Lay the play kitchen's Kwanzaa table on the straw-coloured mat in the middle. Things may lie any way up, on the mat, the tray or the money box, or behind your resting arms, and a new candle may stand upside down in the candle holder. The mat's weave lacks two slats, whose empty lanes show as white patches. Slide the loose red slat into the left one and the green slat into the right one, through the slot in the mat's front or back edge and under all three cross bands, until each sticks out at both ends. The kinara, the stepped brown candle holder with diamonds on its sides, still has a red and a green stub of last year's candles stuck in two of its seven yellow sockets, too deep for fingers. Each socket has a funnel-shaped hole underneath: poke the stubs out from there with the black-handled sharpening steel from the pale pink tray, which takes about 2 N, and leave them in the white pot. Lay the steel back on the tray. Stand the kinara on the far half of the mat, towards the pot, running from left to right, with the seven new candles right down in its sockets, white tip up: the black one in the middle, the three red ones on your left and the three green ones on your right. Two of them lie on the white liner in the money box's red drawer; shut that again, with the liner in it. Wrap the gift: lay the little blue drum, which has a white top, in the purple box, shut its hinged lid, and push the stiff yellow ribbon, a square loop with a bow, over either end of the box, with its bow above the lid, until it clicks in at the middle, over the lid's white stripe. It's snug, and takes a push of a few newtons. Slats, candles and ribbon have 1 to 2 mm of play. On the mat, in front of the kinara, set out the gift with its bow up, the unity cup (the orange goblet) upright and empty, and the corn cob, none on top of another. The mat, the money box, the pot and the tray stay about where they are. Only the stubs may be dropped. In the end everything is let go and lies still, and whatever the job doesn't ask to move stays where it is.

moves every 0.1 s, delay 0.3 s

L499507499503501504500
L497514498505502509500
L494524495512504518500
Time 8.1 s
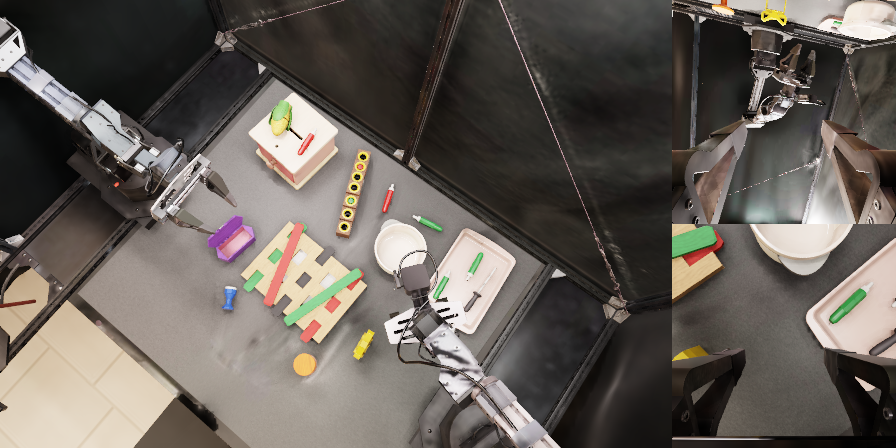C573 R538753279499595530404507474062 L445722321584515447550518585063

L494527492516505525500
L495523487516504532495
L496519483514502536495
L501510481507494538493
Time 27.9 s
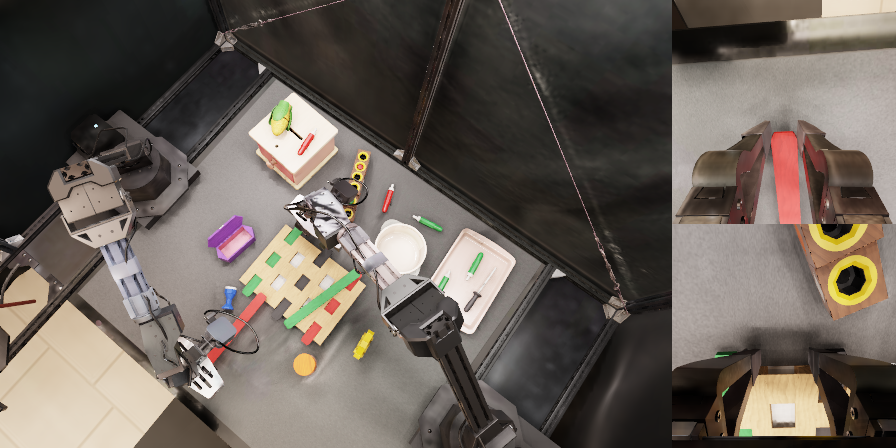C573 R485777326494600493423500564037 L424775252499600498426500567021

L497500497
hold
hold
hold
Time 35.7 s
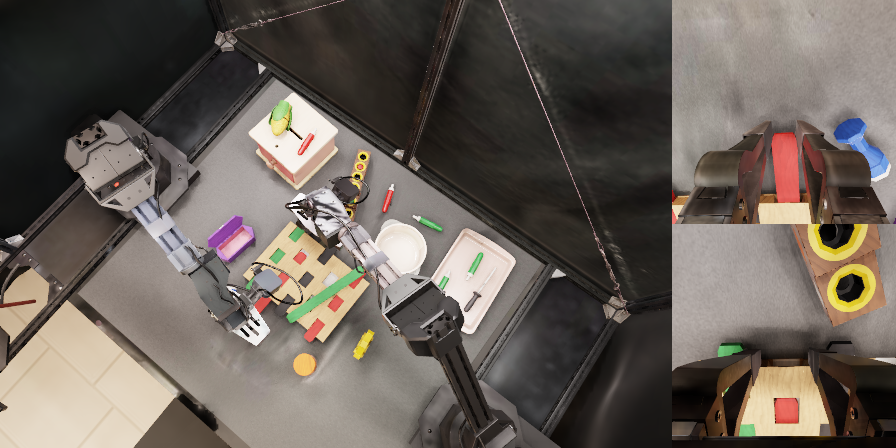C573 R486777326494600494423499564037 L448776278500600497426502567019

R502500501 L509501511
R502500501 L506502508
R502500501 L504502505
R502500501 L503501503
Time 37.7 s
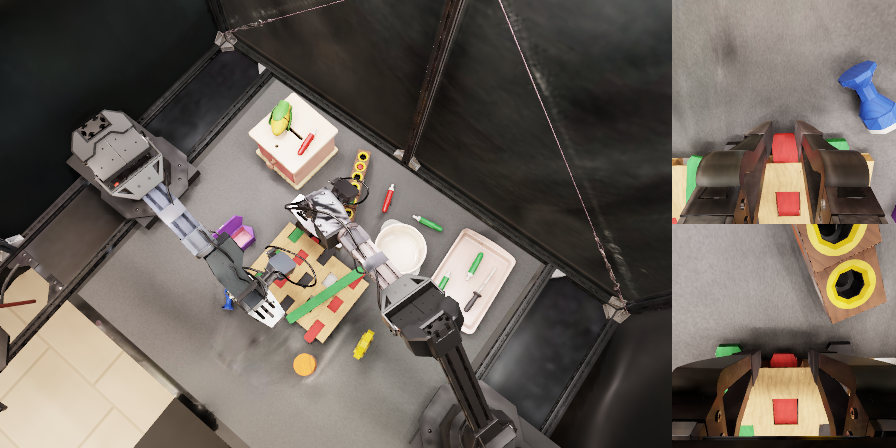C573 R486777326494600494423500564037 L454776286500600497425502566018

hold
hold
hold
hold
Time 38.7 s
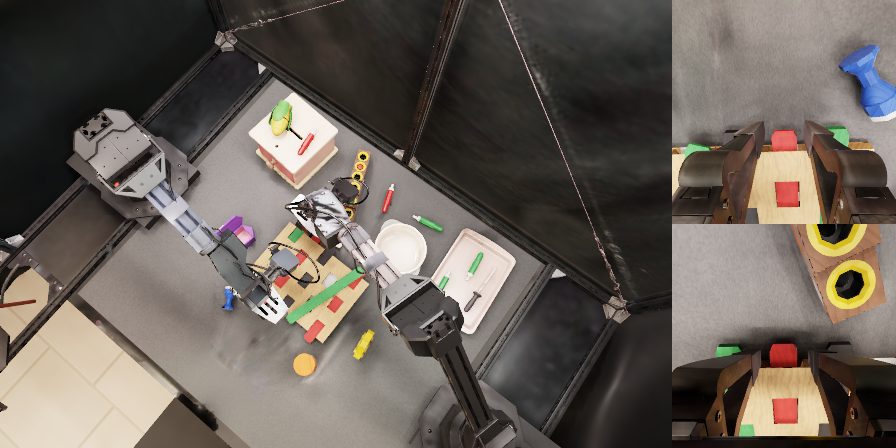C573 R486777326494600494423500564037 L455776287500600498425501566033

R501498501 L500497498
R500496501 L499494497
R501489503 L499483494
R502481505 L499471489499501498500
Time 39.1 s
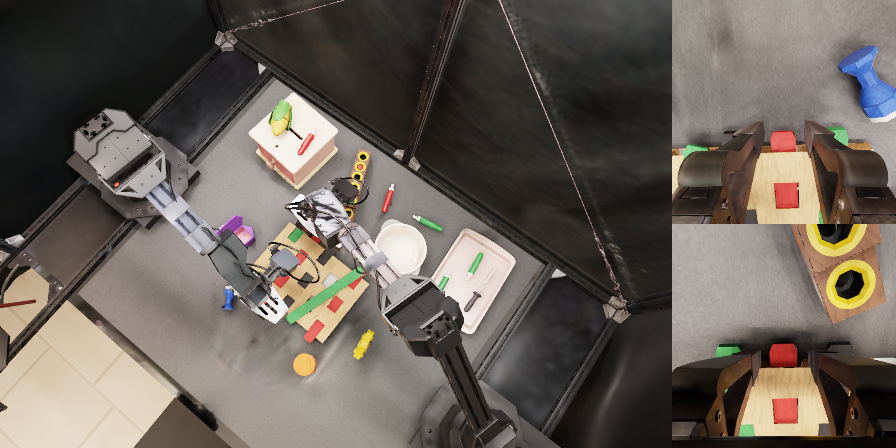C573 R486777326494600494423500564037 L455777287499600498425501566033

R502474507 L509462483499505497505
R502470509 L519458479499508497505
R503474509 L537467479500514498508
R502478508 L550480481501517499506
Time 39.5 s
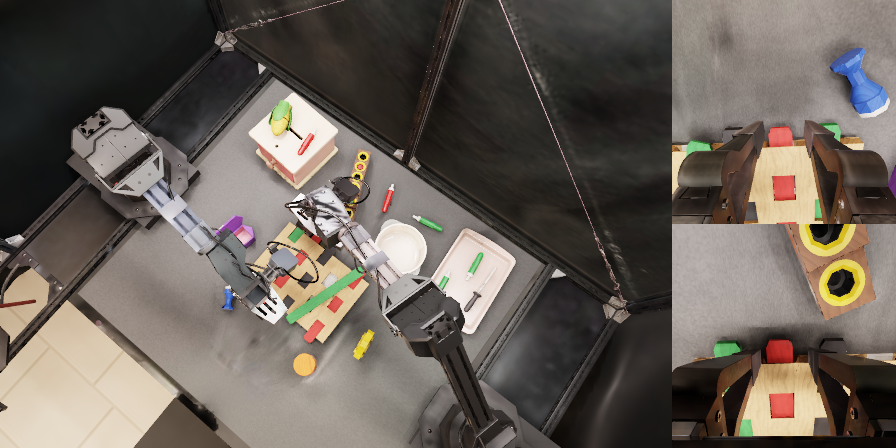C573 R486774326495600492423501564037 L454772287498600499426499567034

R500485506 L546494489501514500505
R499491505 L538499495500509499500
R499494504 L522498496500505499500
R499494504 L510497495
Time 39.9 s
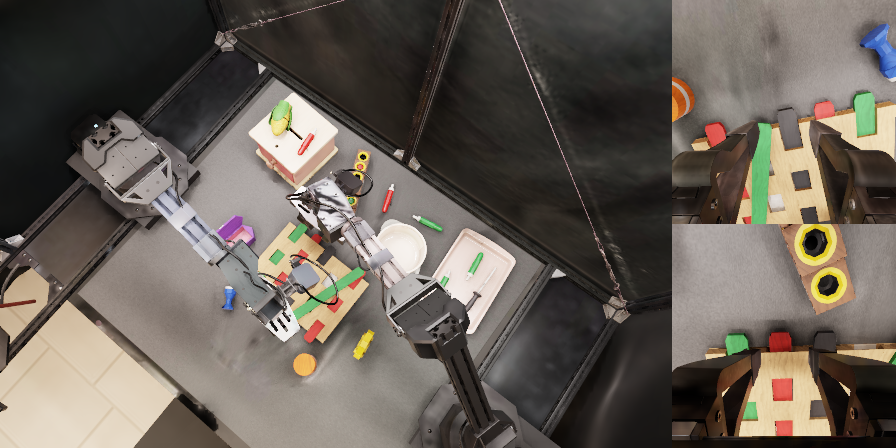C573 R488768327495600492424501564037 L465764280499600500439499579042

R499495504 L504496496
R499495504 L503496497
R499496503 L503495497
R500497502 L503496497
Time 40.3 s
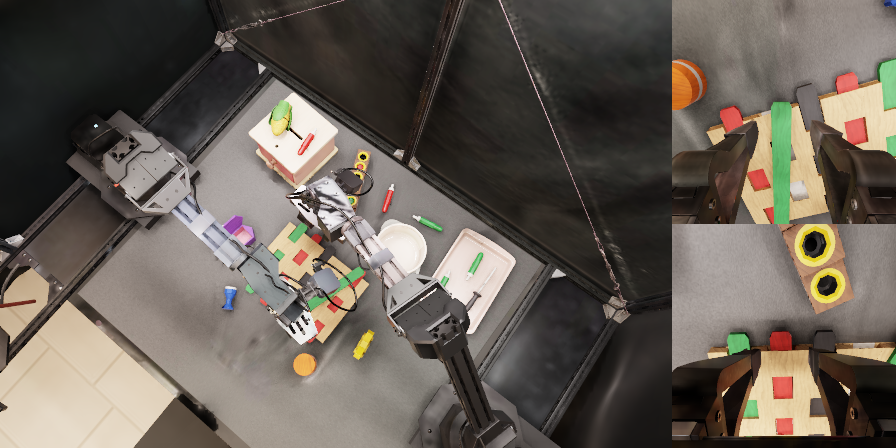C573 R487767327495600492424501564037 L472765280498600501443498582044

R500498501 L502496497
L501497498
L500499498
L500499498
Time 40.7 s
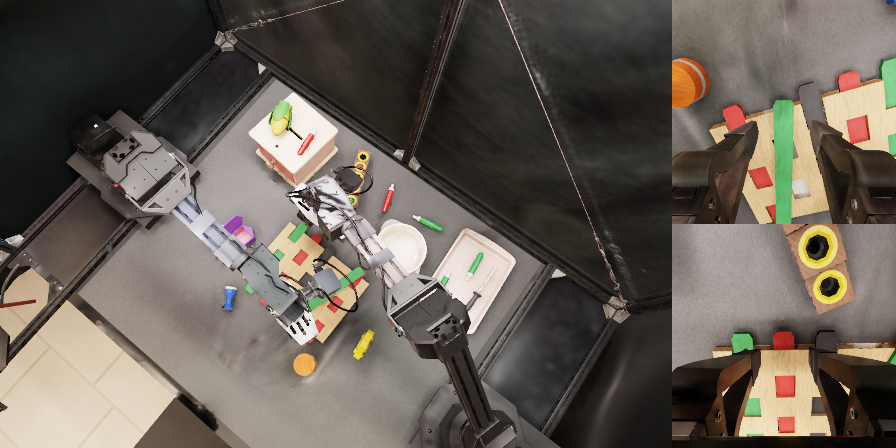C573 R487766328494600493423500564037 L473764279499600501444498583044

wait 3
L499503499499500500496
L499506500
L499509501
L498511502
L496513504
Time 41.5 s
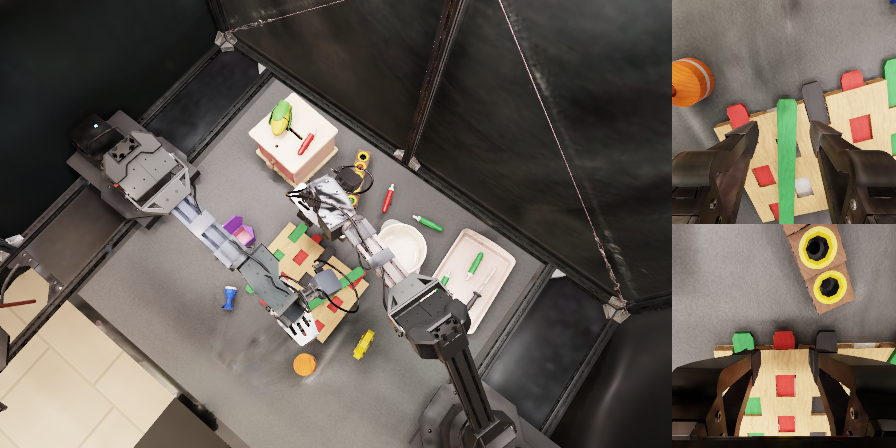C573 R487766328494600494423500564037 L474764278500600500444500583041

L496512504
L496513504501500501495
L496514504501500501495
L496515504
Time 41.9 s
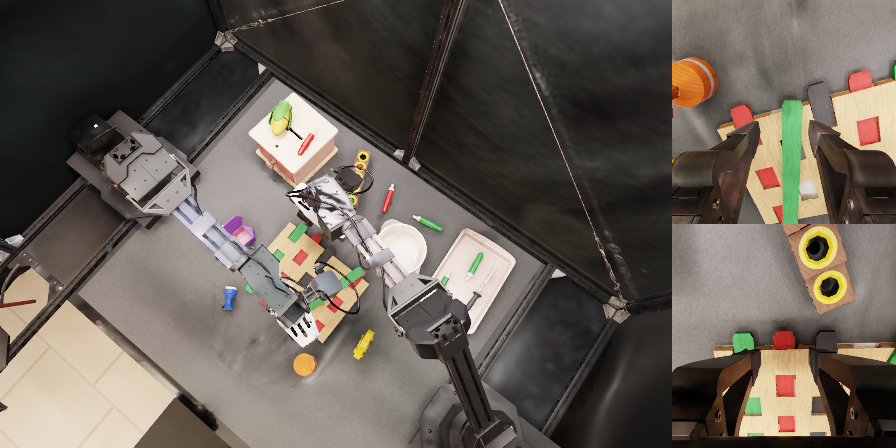C573 R487766328494600494423500564037 L474765278501600499444501583040

L496514504
L496515504
L496514504
L496512504
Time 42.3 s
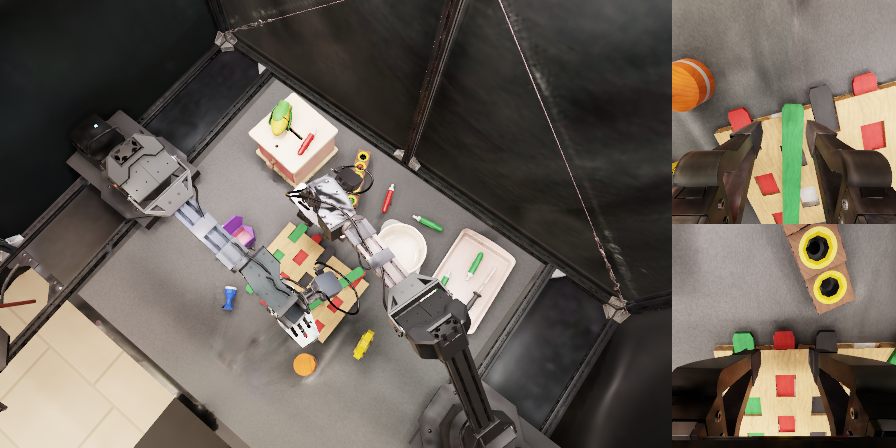C573 R487766328494600494423500564037 L474768278501600499444502583036

L495513505
L496513504
L496512504
L495512505
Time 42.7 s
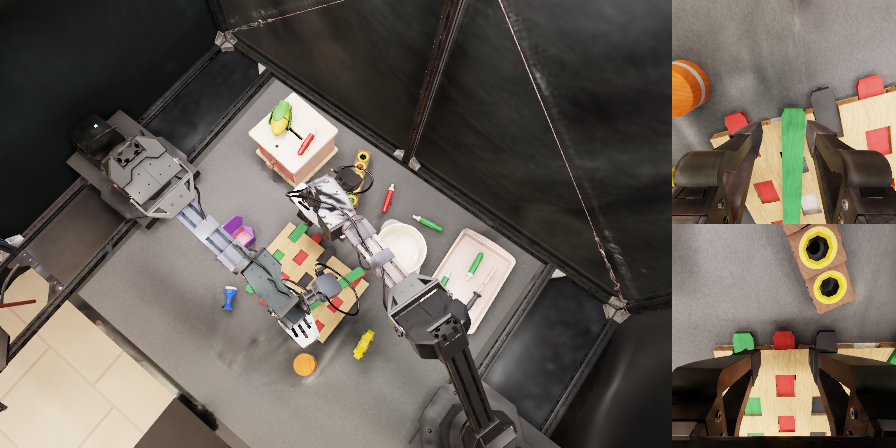C573 R487766328494600494423500564037 L474771278501600499444502583036

L496512504
L496512504
L496512505
L500500500500500500500
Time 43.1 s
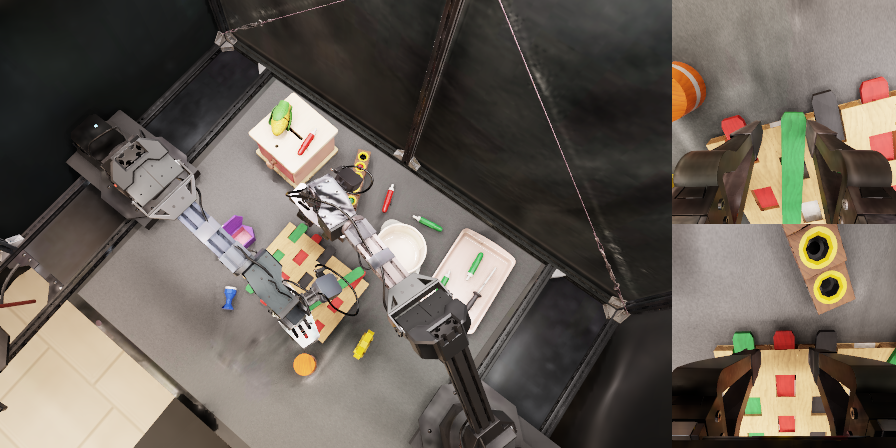C573 R487766328494600494423500564037 L474773278501600499444502583036

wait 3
L498500502
L497500503
L496501504
L496503505
L495505505
L495505505
L495505505
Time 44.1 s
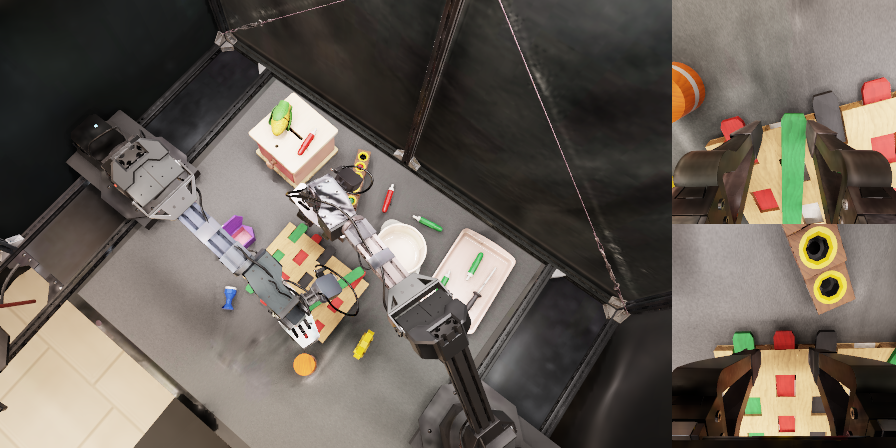C573 R487766328494600494423500564037 L474773278502600498444502583036

L495506505
L495506505
L495505505
L495505505
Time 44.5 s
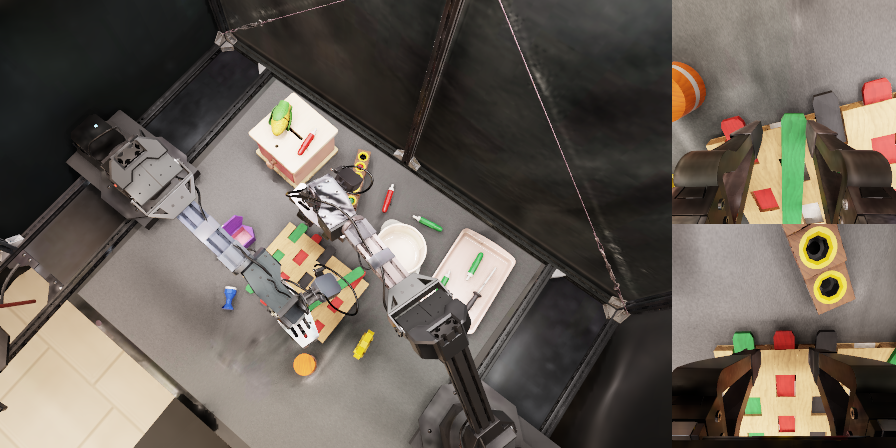C573 R487766328494600494423500564037 L474773278502600498444503583036

L495505505
L495505505
L495505505
L495505505
L495505505
L495505505
L495505505
L495505505
L495505505
L495505505
L495505505
L495505505
L495505505
L495505505
L495502505502500502505
L495498505502500502505
L495495505502499503509
L497492504502499502506
L499495502
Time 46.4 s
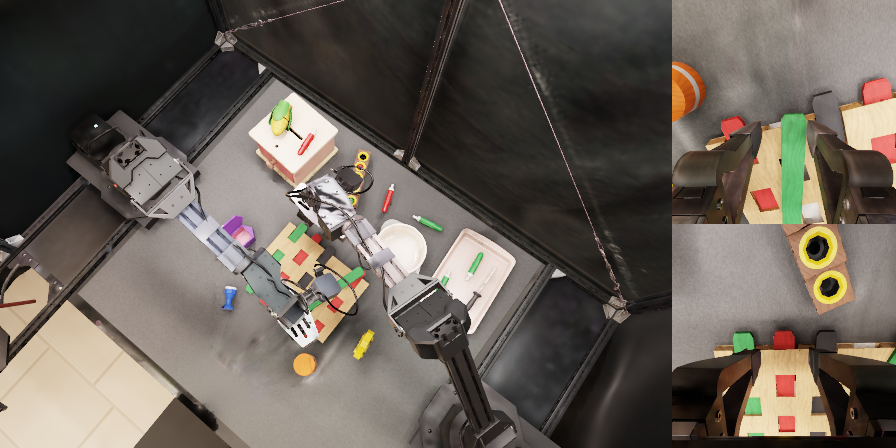C573 R487766328494600494423500564037 L474773278502600498444503583039

L501498500
L501502500
L501504500
L501506500
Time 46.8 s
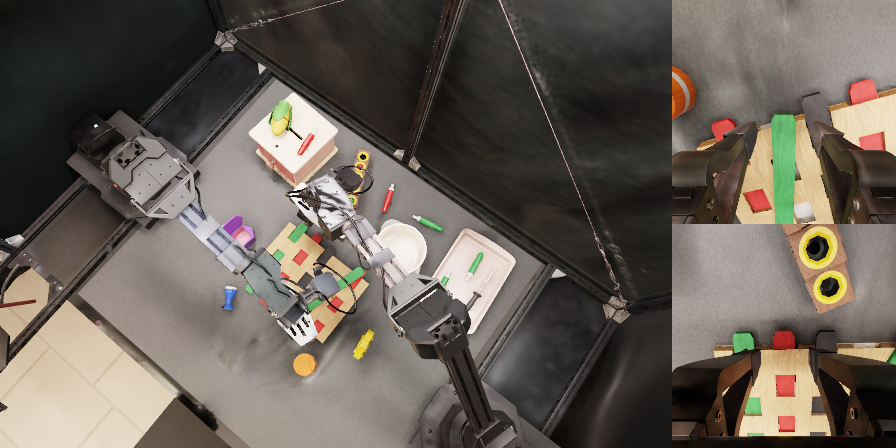C573 R487766328494600494423500564037 L472773279499600500444499583045

L499508501
L499506502
L499504502
L498503502
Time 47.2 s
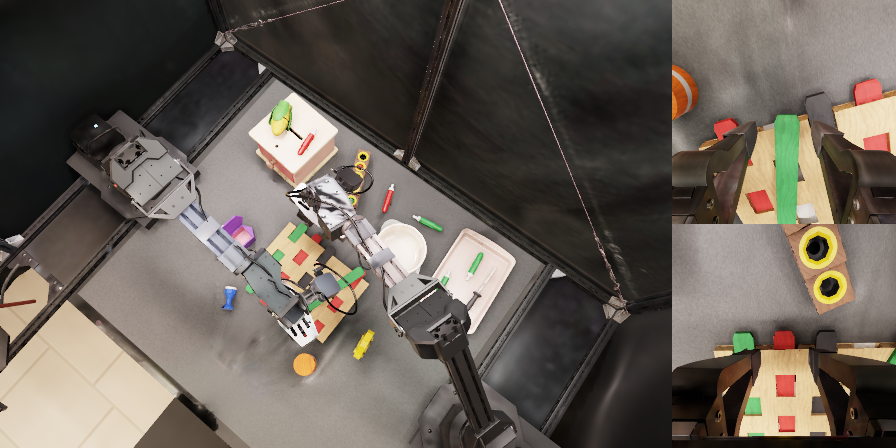C573 R487766328494600494423500564037 L473773279500600500444500583045

L498502502
L498502502
L498502502
L498502502
L498502502
L498502502
L499502502
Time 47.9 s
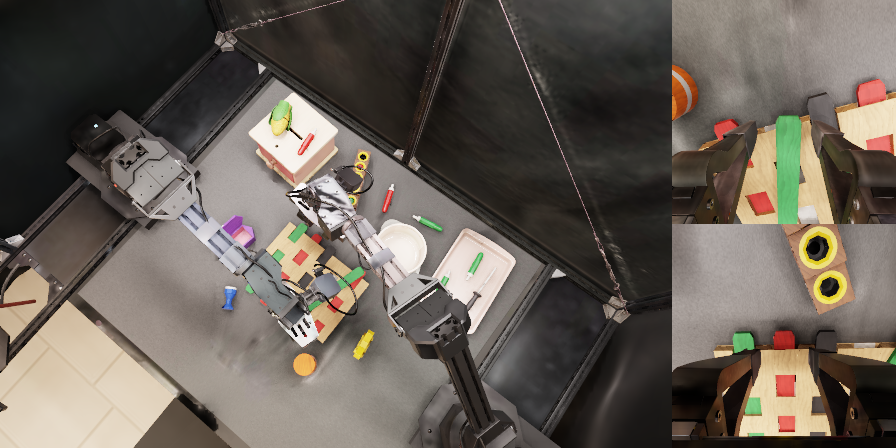C573 R487766328494600494423500564037 L473774278500600499444501583045

hold
hold
hold
hold
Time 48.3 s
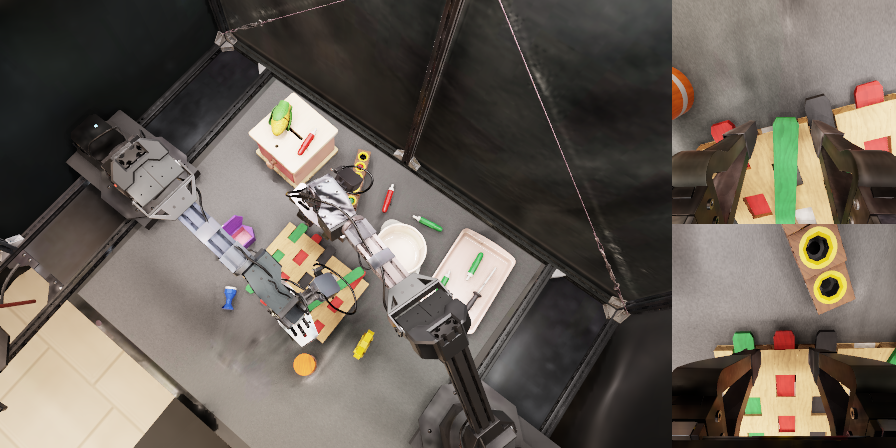C573 R487766328494600494423500564037 L473774279500600500444500583045

hold
hold
hold
hold
hold
hold
hold
hold
L500499500
L499498500
hold
hold
hold
hold
hold
hold
hold
hold
hold
hold
L501498500
L501498499
L501498500
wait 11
L500500500500500500460
L500500500500500500460
L500501500500500500468
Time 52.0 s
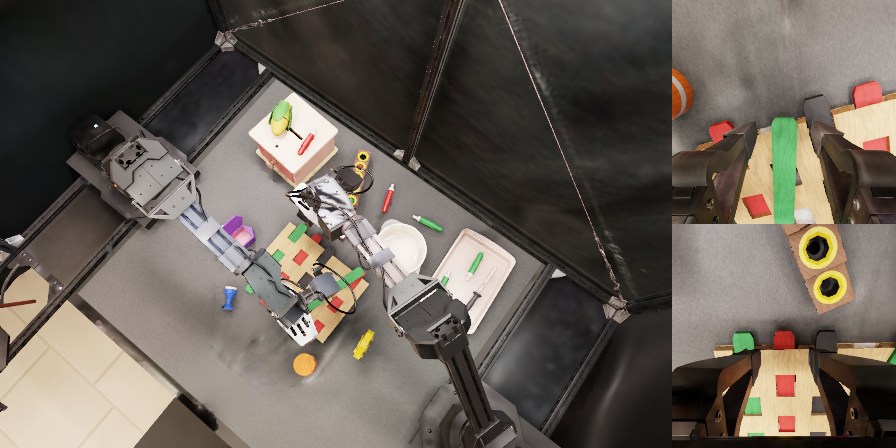C573 R487766328494600494423500564037 L472774279500600500444500583045

L500500500500500500479
L500501500500500500479
L500500499500500500479
hold
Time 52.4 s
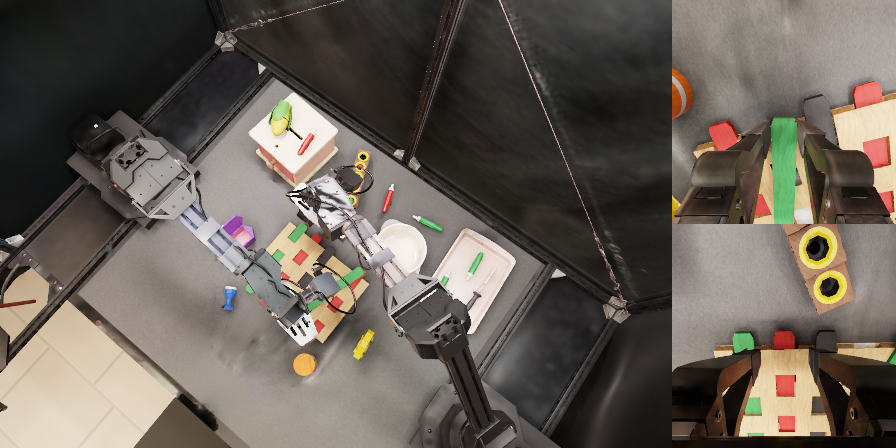C573 R487766328494600494423500564037 L472774279500600500444500583022

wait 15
L500497501
L501494500
R504499497 L499484496
R508497493 L499474492499499499490
R519495485 L493468476499496499490
R528495479501499500500 L487466462498494498490
R534503473 L475473447499492499490
R535510470501498500500 L467484439499491499490
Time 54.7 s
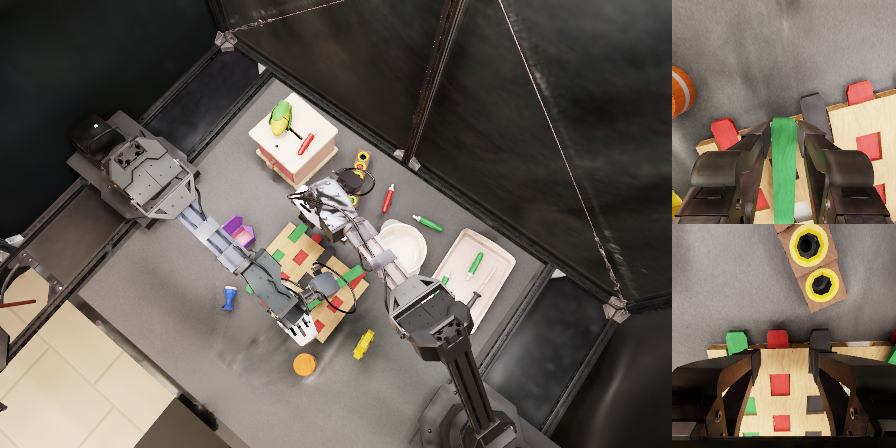C573 R489766326495600493423500564037 L472771278498600501442498581022

R529519474 L460496438500491500490
R521524480 L457501439500491500490
R512524488 L456509446500491500490
R505521494 L455513450499491500490
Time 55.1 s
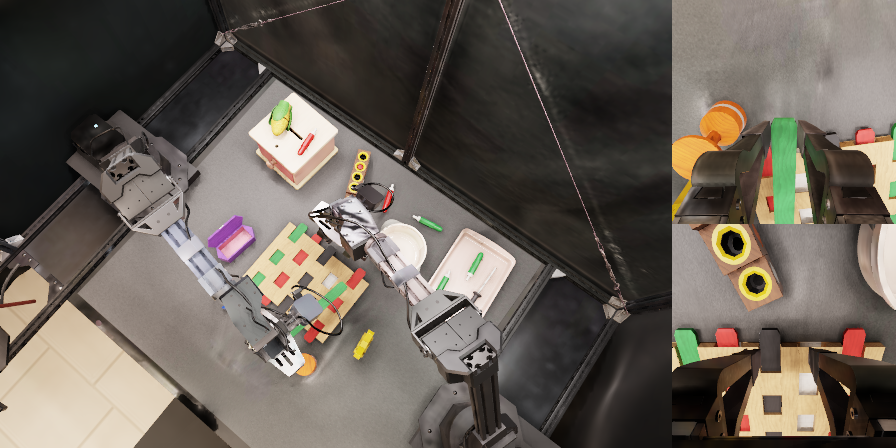C573 R501767316494600494422499562037 L462762258500600500431500573022

R502516497 L463521462500493500490
R501515497 L471525472500495500490
R500514494 L485522485
R499514493 L495516493
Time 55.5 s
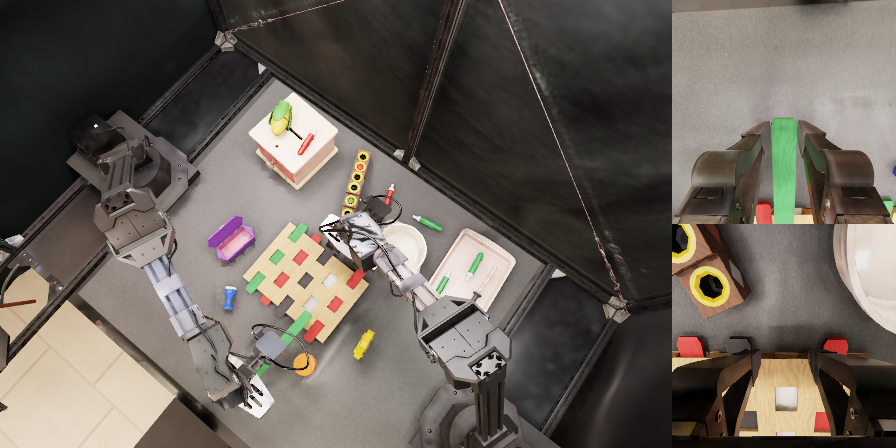C573 R503772314494600495422498562037 L449766242499600500424500565022

R499513493 L500508498
R499512493497500499500 L500503499
R499512493497499499500
R499511494 L499502501
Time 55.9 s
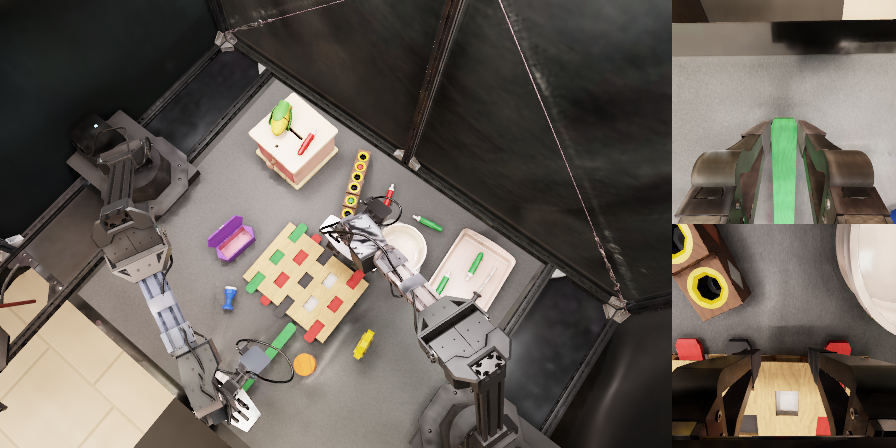C573 R503773313494600496422497563037 L443772237499600500422500563022

R499510495 L499502501
R499510495 L499502501
R499509495 L499502501
R500507496 L499502501
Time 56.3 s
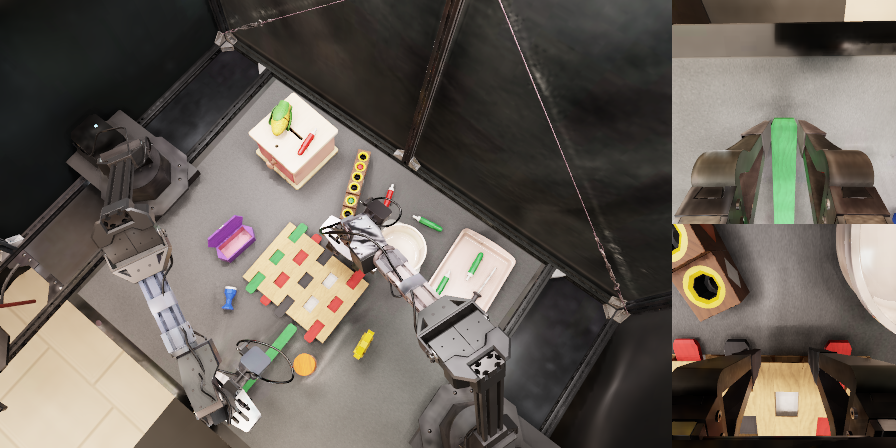C573 R503774313493600496422497563037 L443773237500600499422500563022

R499504497
R500502499
hold
hold
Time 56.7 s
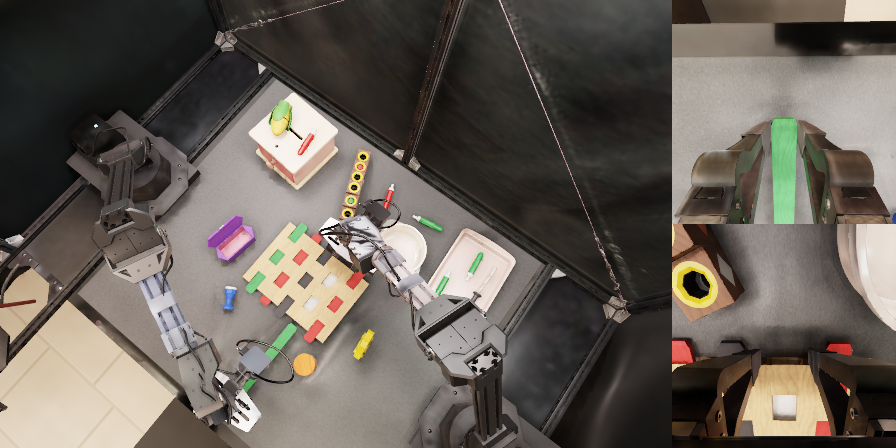C573 R503776312494600494422499562037 L443773237500600500422500563022

hold
L500503501
L499505500
L499507500
L500508501
L500505501
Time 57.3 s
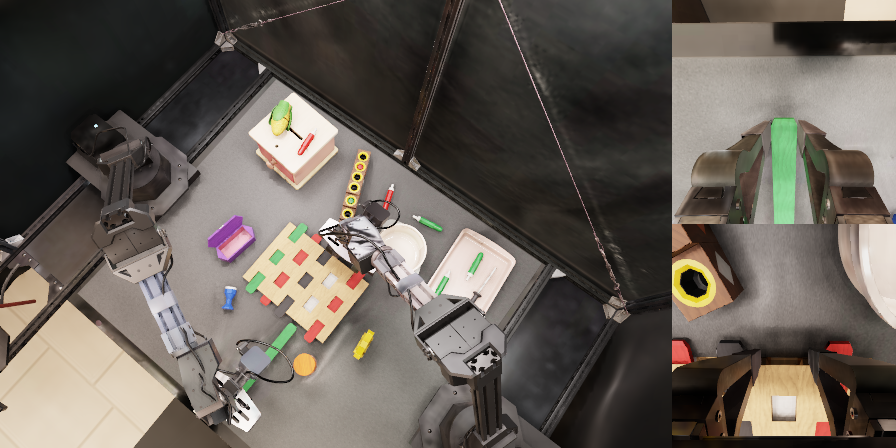C573 R503776312494600494422499562037 L443773237500600500422500563022

L500504500
L499504500
L500505500
L499506500
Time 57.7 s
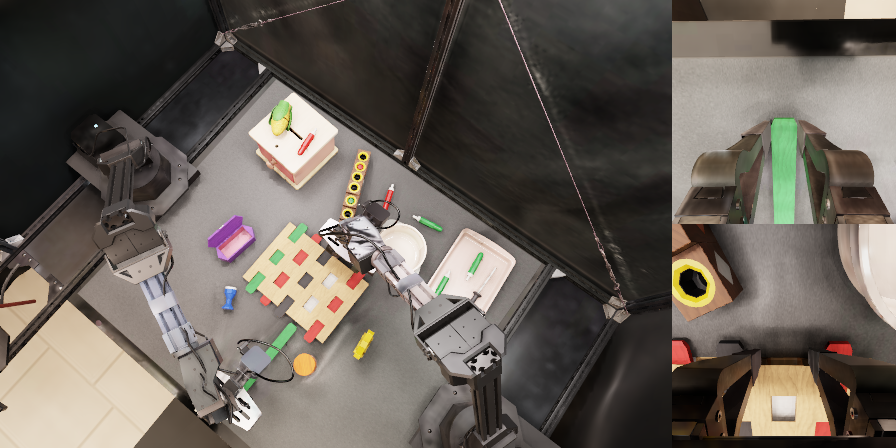C573 R503776312494600494422500562037 L443776237500600500422500563022

L500506500
L500506500
L500506500
L500506500
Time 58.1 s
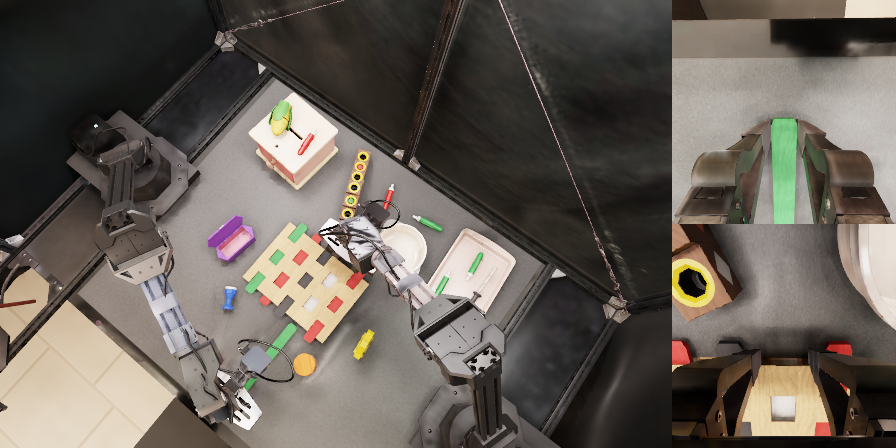C573 R503776312494600494422500562037 L443777237500600500422500563022

L500500500
hold
L500499501
hold
L500498501
L500497501
L500496501
L500496501
L500495501
L500494501
L500492501
L500491501
L501492501
L501492500
L501492500
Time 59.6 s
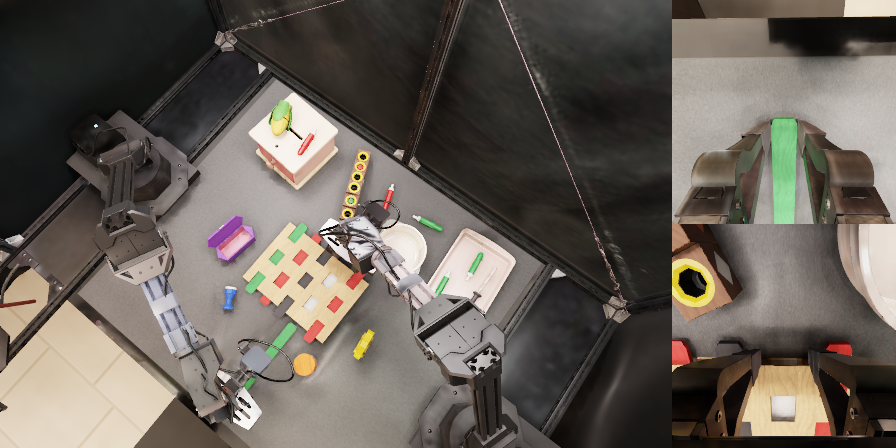C573 R503776312494600494422500562037 L443777238499600500422499563022

L501492500
L502492499
L501494499
L501496499
L501497499
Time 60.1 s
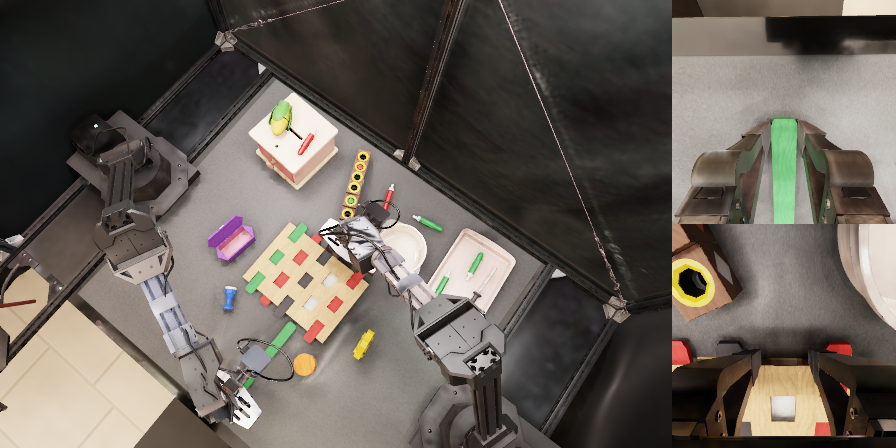C573 R503776312494600494422500562037 L443777238499600501422499563022

hold
hold
L502500500
L502501500
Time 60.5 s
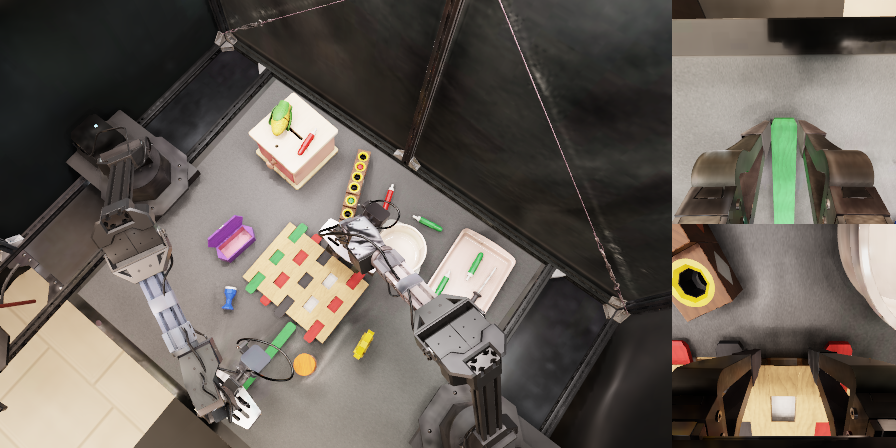C573 R503776312494600494422500562037 L443776238499600500422499562022

L503502500
L503503500
L503502500
L502502499
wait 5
L501502500
hold
L500502500
L500502500
L500502500
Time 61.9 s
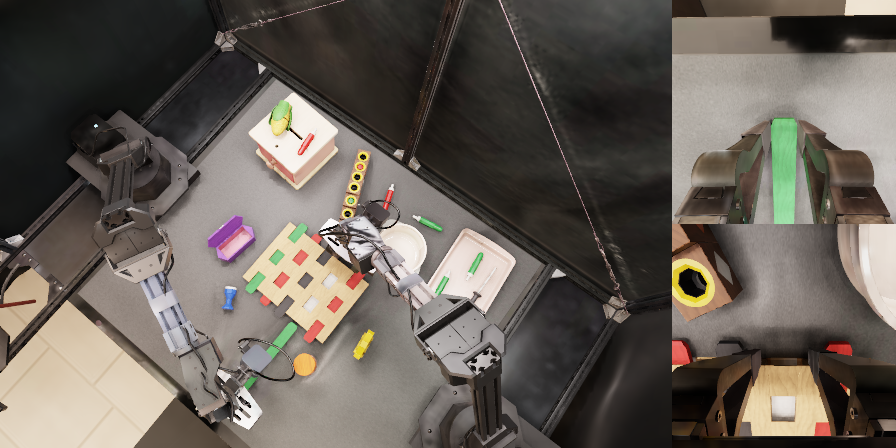C573 R503776312494600494422500562037 L443775238500600500422500562022

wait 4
L501500501
L502500503
L502501505
L504501507
L503500508
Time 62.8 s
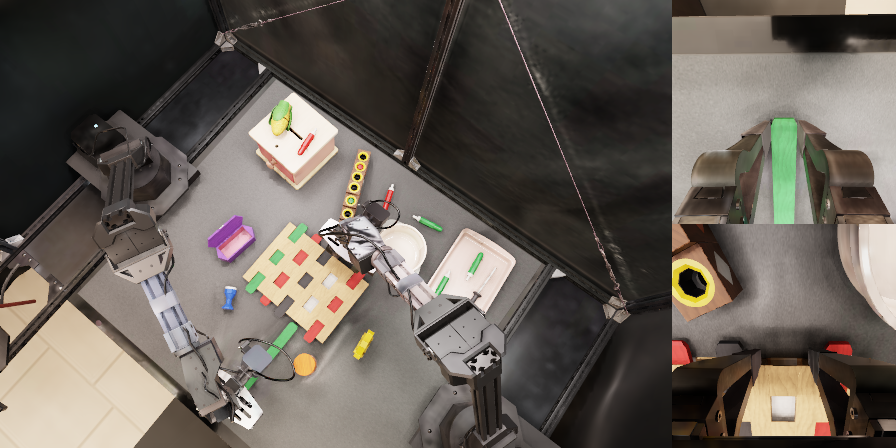C573 R503776312494600494422500562037 L444776238500600500422500563022

L503498508
L502497508
L503496508
L505495509
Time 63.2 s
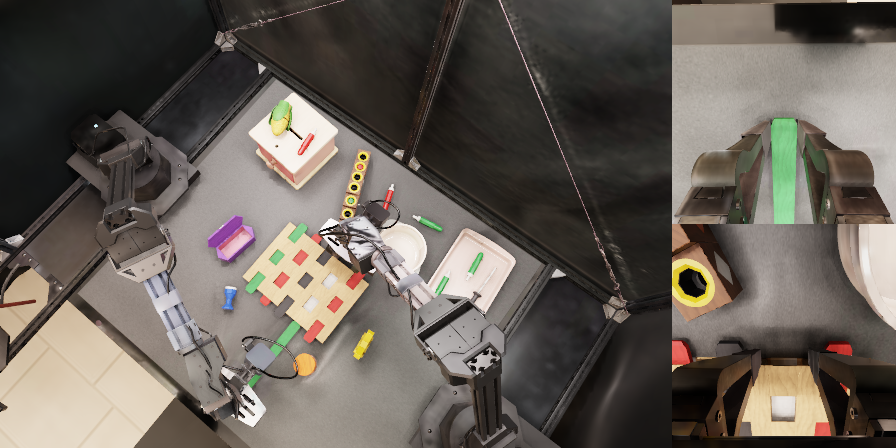C573 R503776312494600494422500562037 L445777239500600500422500562022

L505496509
L505496508
L503496506
L501495504
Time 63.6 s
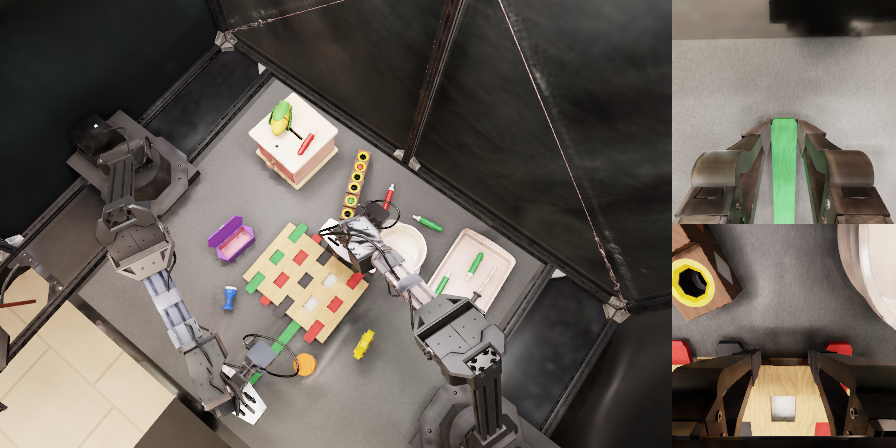C573 R503776312494600494422500562037 L445777240500600500422500563022

L500495504
L500495503
L500495502
L499497501
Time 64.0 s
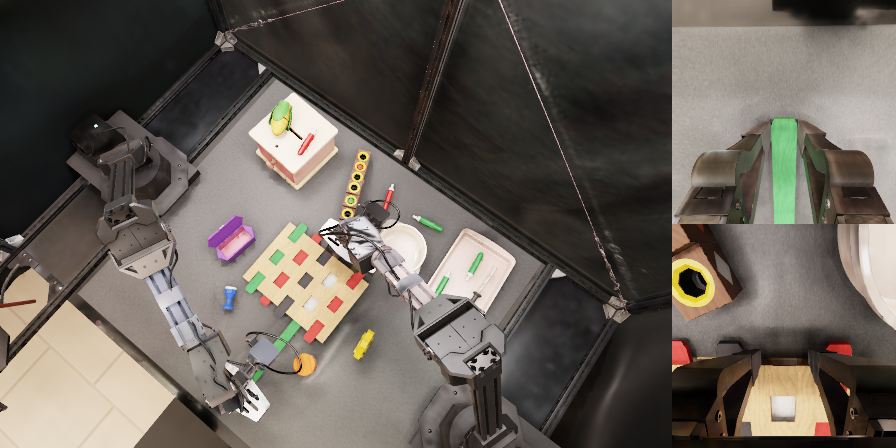C573 R503776312494600494422500562037 L447777241499600500422500563022

L499498501
hold
hold
hold
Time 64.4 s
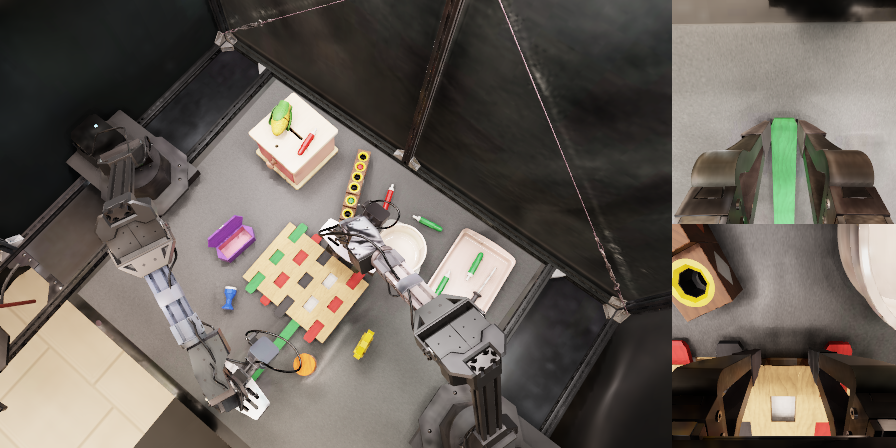C573 R503776312494600494422500562037 L446777242499600500422499563022

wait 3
L503499502
L505500505
L509500511
L514501517
L519502521
L520503522
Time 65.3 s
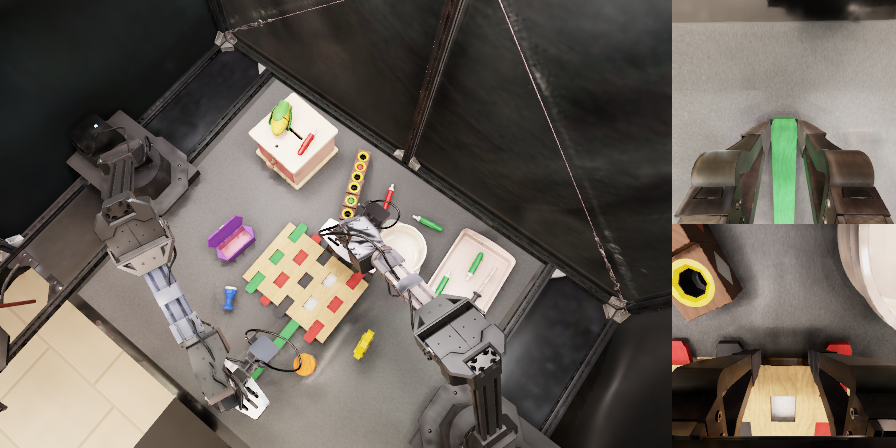C573 R503776312495600494422500562037 L447776243499600500422500563022

L518503521
L516503521
L516503521
L518503522
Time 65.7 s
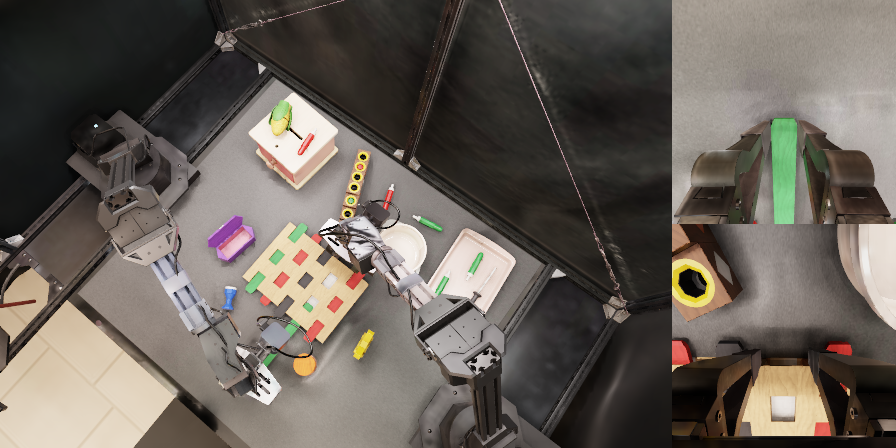C573 R503776312495600494422500562037 L453776250500600500422500562022

L523504526
L526504528
L526504529
L525504528
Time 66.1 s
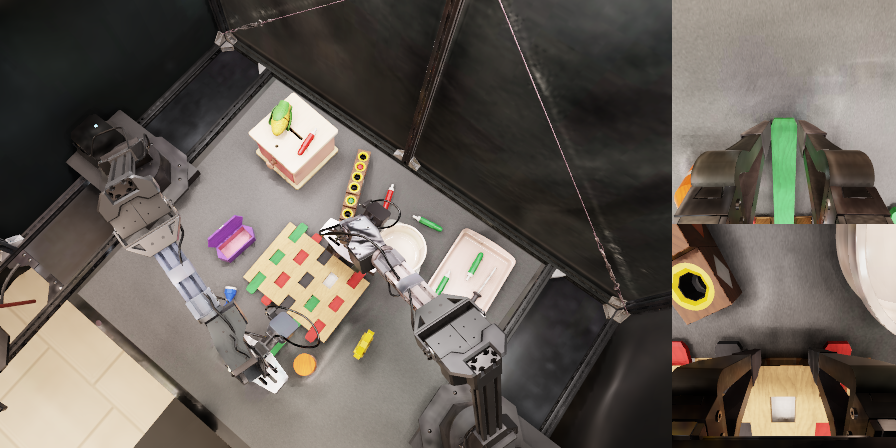C573 R503777312495600494422500562037 L456775255500600499423500564022

R498500498 L522503526
L520504524
L519503523
L518503522
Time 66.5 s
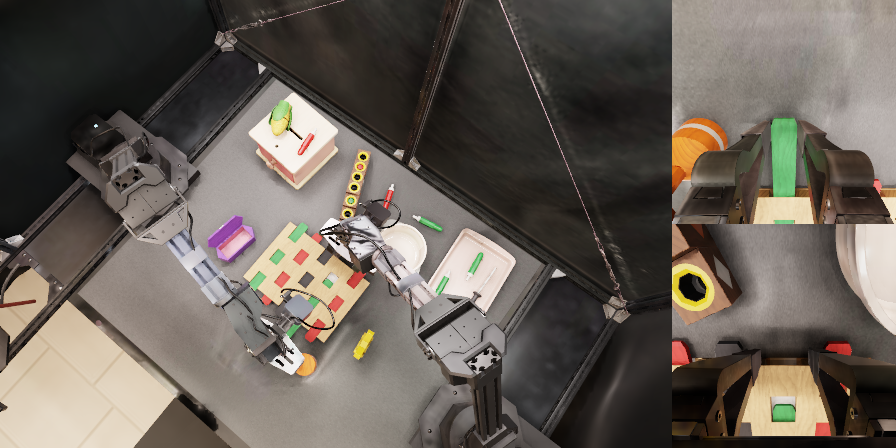C573 R503777312495600494422500562037 L464776264500600500422500563022

L515503519
L513503515
L509502510
L506502506
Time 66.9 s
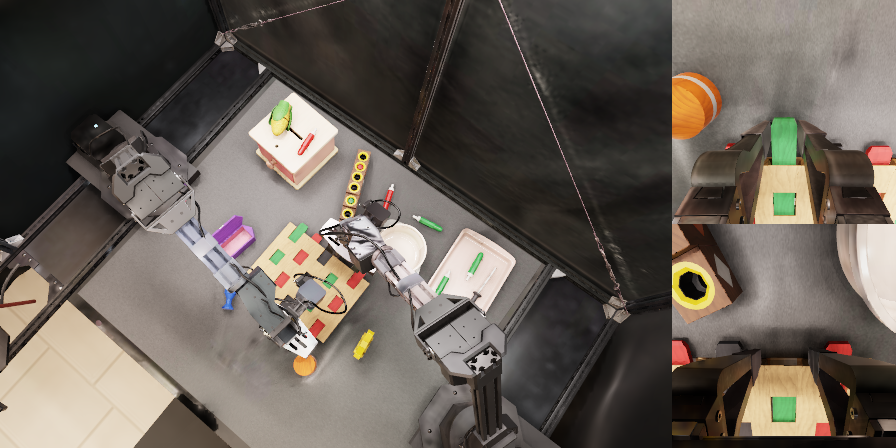C573 R503776312494600494422499562037 L470776271500600500422500563022

L503502503
L502502502
L502502502
L501503501
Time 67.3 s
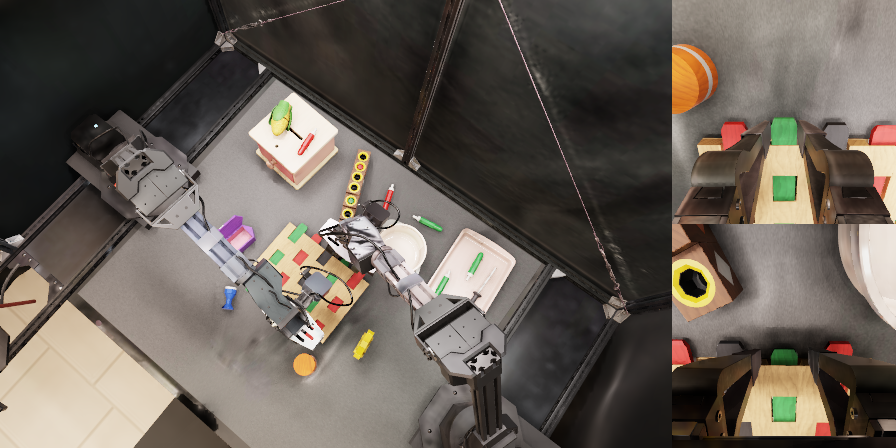C573 R503776312494600494422499562037 L473776274500600500422500562022

L501503501
L501502501
L501502501
L500502501
L500502501
hold
L501502501
L501502501
hold
L500501501500501500514
L500501501500501500513
L500501500500500500511
L497500498
L497500498
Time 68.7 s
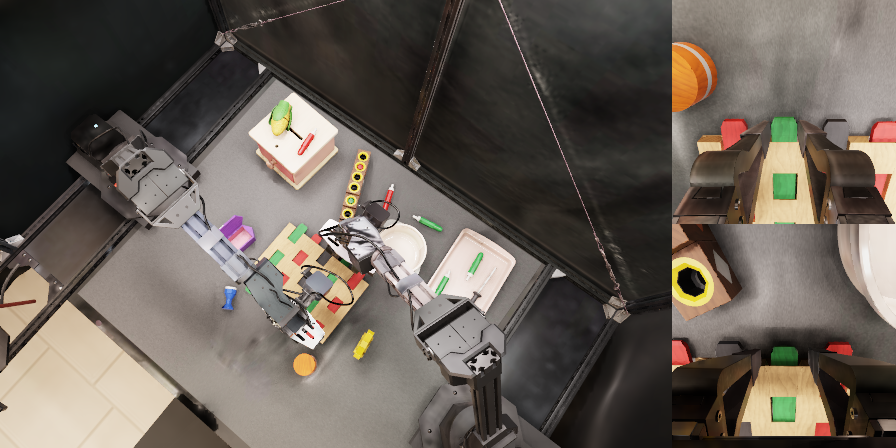C573 R503777312494600494422500562037 L474776275500600499422500563032

L497500498
R501497501 L497498498
R501495502 L497495497
R503485504 L496487494
R504475507 L495479491
R503459507 L490469489501498499500
R504447507 L484463487502496499500
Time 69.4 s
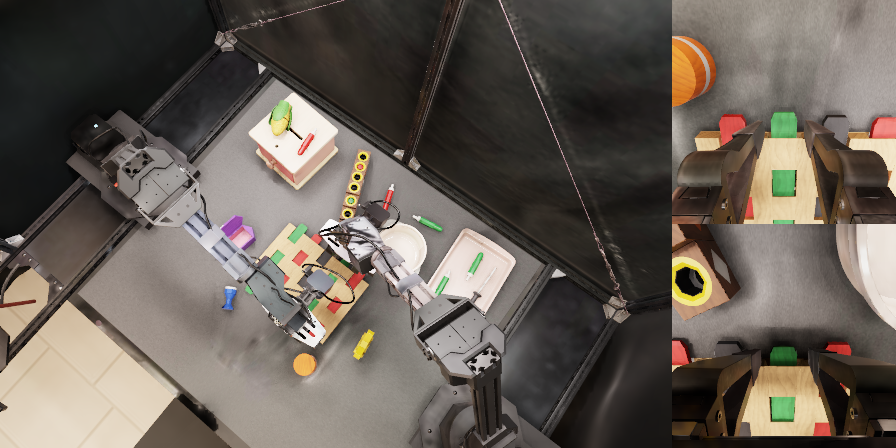C573 R503777311495600493422501562037 L474776276499600500422499562033

R506440496501500503500 L468469490509491499506
R508437485500499503500 L454476494514486499506
R511443469498498504504 L443486500520481495509
R513452455496497505500 L436494507524479492506
